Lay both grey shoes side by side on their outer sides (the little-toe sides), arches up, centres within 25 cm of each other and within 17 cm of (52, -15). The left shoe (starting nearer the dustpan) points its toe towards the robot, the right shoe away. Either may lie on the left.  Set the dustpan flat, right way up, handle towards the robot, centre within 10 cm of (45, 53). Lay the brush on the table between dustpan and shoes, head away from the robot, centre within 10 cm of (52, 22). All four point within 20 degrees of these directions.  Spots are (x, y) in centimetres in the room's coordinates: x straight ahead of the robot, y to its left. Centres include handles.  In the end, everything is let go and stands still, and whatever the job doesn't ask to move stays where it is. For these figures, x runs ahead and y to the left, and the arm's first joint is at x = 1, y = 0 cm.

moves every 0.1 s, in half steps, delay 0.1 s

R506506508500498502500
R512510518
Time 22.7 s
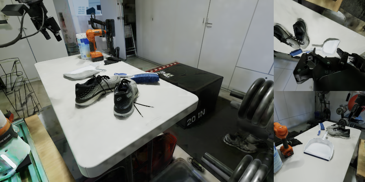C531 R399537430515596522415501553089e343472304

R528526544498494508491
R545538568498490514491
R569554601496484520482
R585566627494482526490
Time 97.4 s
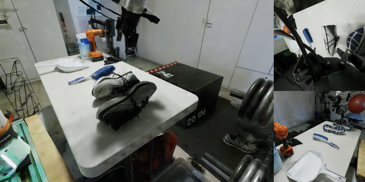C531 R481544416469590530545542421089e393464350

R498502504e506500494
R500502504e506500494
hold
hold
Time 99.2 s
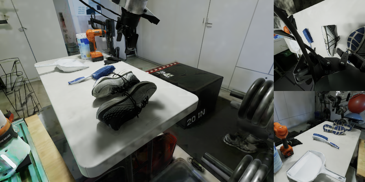C531 R481544416468590530545542421089e393464350

done
